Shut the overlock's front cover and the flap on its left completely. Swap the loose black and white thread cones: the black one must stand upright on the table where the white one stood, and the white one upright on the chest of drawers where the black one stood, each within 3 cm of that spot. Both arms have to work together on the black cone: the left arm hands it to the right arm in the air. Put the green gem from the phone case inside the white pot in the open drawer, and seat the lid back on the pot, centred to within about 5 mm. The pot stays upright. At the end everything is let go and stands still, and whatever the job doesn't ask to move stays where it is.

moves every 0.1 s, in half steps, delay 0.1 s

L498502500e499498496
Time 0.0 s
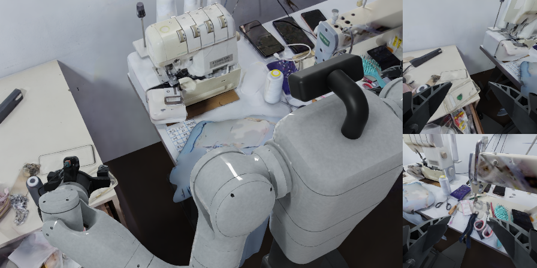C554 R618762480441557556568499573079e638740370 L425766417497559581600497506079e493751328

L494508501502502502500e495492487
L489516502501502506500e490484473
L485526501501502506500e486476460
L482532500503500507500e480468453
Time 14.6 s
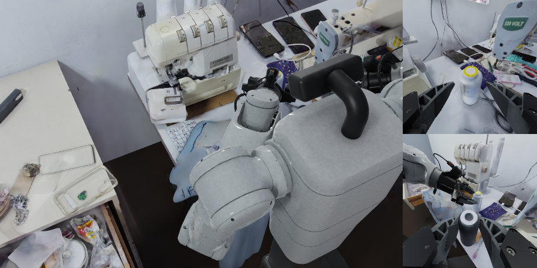C554 R585757473418550528532500595037e651733378 L551774493528550582595499468067e501757369

L505510513500500502460e494496517
L503502505500500502460e492498508
L502500500502502502460
L500500500502500500460
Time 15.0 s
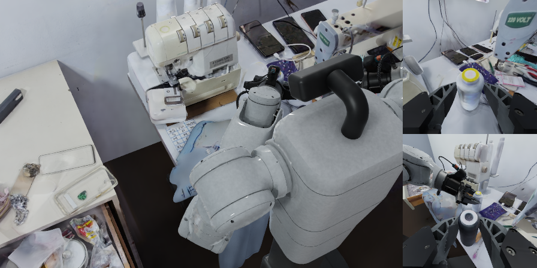C554 R585757473418550528532500595037e651733378 L553776496528550582595500468046e501756372

L498502500500500500460
L498500500500500500460
L500486500
L500474500
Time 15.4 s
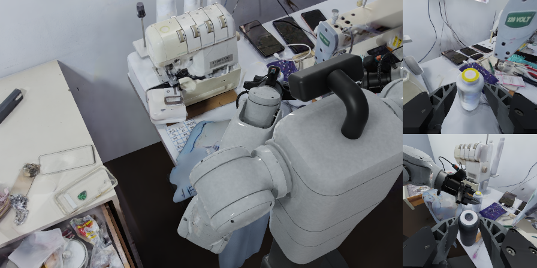C554 R585757473418550528532500595037e651733378 L553776496528550582595500468046e500756373

L498444500
L500420502
L501426504
L499446504
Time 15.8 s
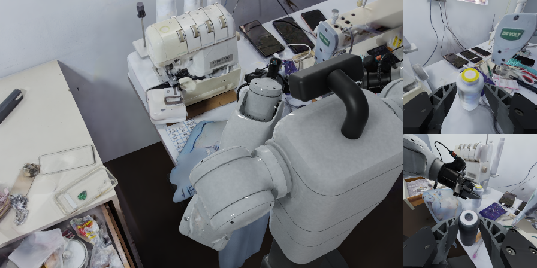C554 R585757473418550528532500595037e651733378 L553767496528551581595500467046e501756374

L498474502
L500486502
L500496500
L500496500
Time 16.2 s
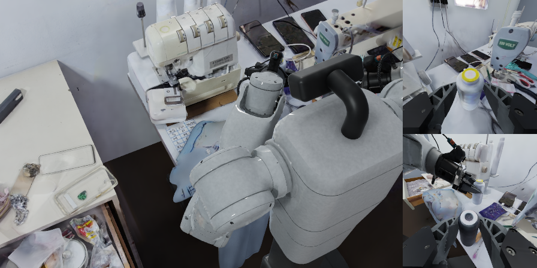C554 R585757473418550528532500595037e651733378 L553762496528550582595500467046e502756375

hold
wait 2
L492498488
L482498478
L460500450500504500490
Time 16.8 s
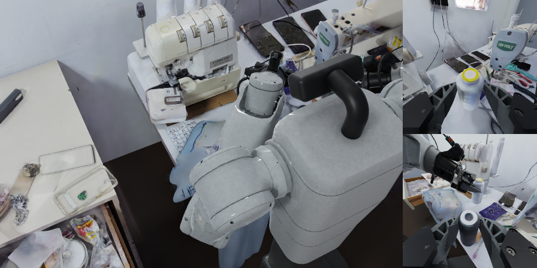C554 R585757473418550528532500595037e651733378 L552761495528550582595500468046e500756373

L446498427
L428498410500504502490
L423494401500506500490e403478403
L406496406500504502490e391460398
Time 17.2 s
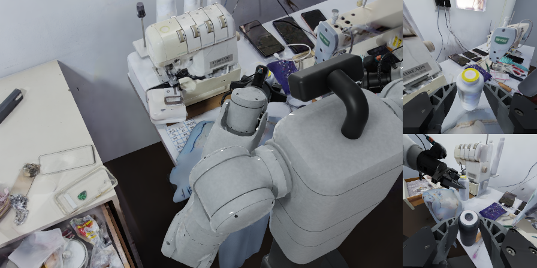C554 R585757473418550528532500595037e651733378 L541761480531550581593499464046e489755360

L398496414502504502490
L392498423
L384502430500502502490
L382502433
